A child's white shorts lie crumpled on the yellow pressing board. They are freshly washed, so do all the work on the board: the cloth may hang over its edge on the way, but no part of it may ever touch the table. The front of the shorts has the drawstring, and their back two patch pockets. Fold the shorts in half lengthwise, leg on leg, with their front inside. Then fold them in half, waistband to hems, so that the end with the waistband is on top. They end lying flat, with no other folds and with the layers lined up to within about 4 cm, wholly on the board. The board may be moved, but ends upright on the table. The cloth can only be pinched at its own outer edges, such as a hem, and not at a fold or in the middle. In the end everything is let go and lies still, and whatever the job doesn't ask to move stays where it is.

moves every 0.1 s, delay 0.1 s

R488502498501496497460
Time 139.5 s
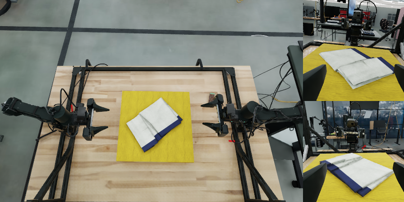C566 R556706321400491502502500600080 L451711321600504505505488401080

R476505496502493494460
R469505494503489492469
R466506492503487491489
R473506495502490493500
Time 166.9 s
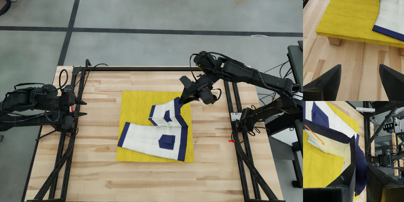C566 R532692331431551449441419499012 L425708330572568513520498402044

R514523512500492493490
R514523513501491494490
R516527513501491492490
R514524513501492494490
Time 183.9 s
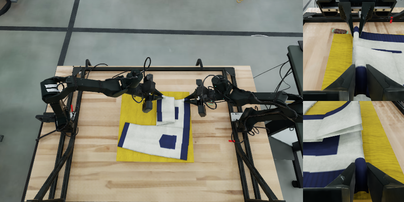C566 R541729349409541503503500600012 L513722352587549499501497400012

R500498499 L498495500
L499495500
R500498500 L498496499
L499494499
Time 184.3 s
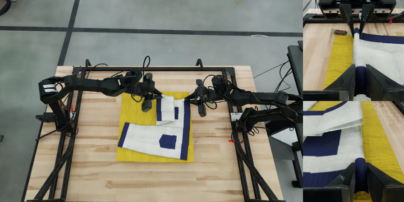C566 R541728349409541503503500600012 L512720352587549499501497400012

L498495500
R500498501 L498495500
L498495500
R500498500 L499495499
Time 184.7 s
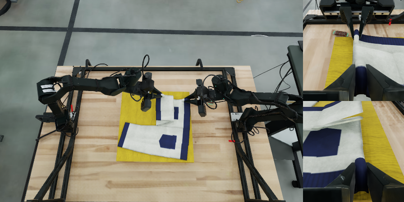C566 R541728349409541503503500600012 L511718352587549499501497400012

R499498500 L499496499
L499497499
hold
hold
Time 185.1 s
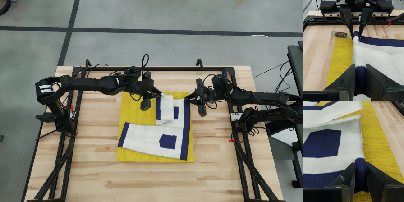C566 R541727349409541503503500600012 L511716352587549499501497400012

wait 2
L496496500
L491493500
L490491500
R500499500 L489491500
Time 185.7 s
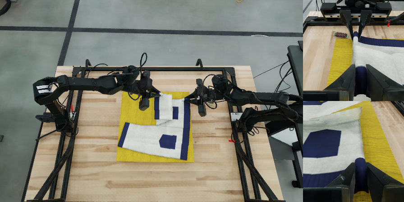C566 R541728349409541503503500600012 L509715352587549499501497400012

L488491499
R500499500 L488492500
L489491500
R500498500 L488491500
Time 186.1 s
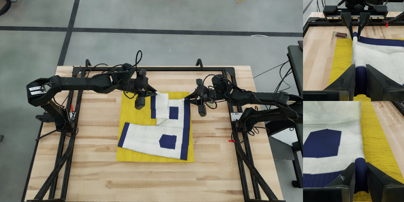C566 R541728349409541503503500600012 L505711352587549499501497400012

L492495500
L491498500
L488497500
R500499500 L485498500
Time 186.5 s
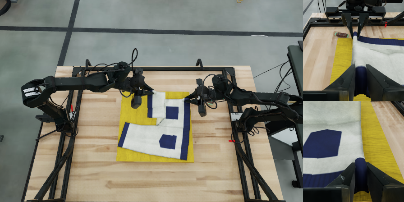C566 R541727349409541503503500600012 L500708352587549499501497400012

L485499501
R500499499 L485498500
L491498500
R500498499 L491501500
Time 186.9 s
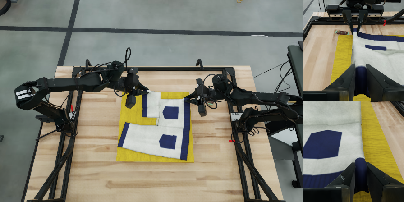C566 R541727349409541503503500600012 L495708352587549499501497400012

R501498499 L488503500
R500496499 L485504499
R500496500 L485503500
R500497500 L485503500
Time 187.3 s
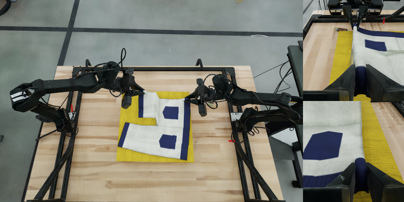C566 R541726349409541503503500600012 L490709352587549499501497400012

R500498500 L491501500
R500497498 L491504499
R500493498 L489506498
R500492497 L487509498
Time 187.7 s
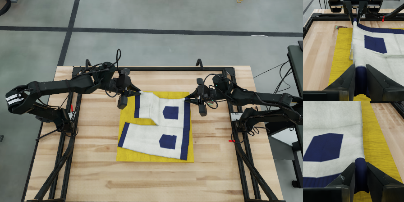C566 R541724349409541503503500600012 L485710352587549499501497400012

R500493497 L488507498
R500493497 L487507498
R500496498 L491504499
R500493497 L494504497
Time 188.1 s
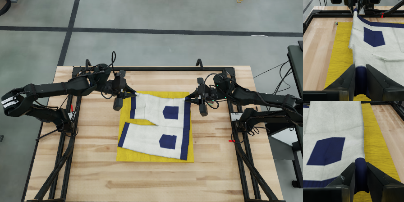C566 R541721347409541503503500600012 L480713351587549499501496400012

R500489495 L494504495
R500487493 L494504494
R500489494 L494504495
R500491495 L495503495
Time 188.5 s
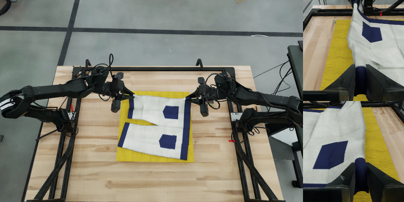C566 R541718346409541503503500600012 L478714349587549499500497400012

R500492495 L496503495
R500493496 L497503497
R500494496 L498500497
R500493496 L499497496
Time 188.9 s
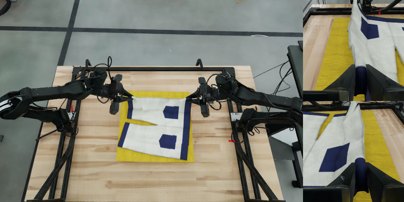C566 R541714344409541503503500600012 L477715347587548499500497400012

R500495496 L499496496
R500494496 L500496497
R500495497 L500496497
R500494498 L500497497
